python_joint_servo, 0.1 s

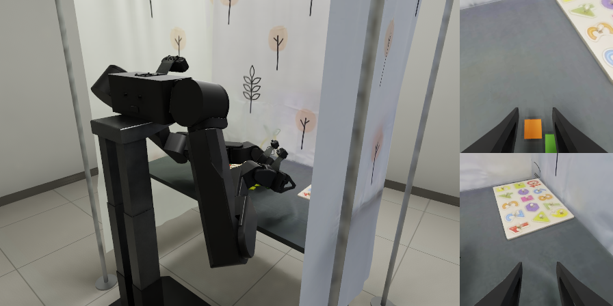R joints 13 25 21 -125 -1 -53 48, 332 -300 114, 82 -34 -45, -39 -92 0, 38. L joints 42 4 -72 74 34 48 -50, 499 -129 55, 66 -24 -71, -36 -93 -2, 38. Camera -559 -776 589, 72 60 -34, 64 -77 0
right.servo_j([0.220, 0.441, 0.368, -2.190, -0.023, -0.918, 0.840])
right.gripper.move(0.038)
left.servo_j([0.730, 0.068, -1.262, 1.296, 0.601, 0.839, -0.872])
left.gripper.move(0.038)

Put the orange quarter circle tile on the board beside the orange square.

left.servo_j([0.710, 0.071, -1.256, 1.258, 0.604, 0.818, -0.788])
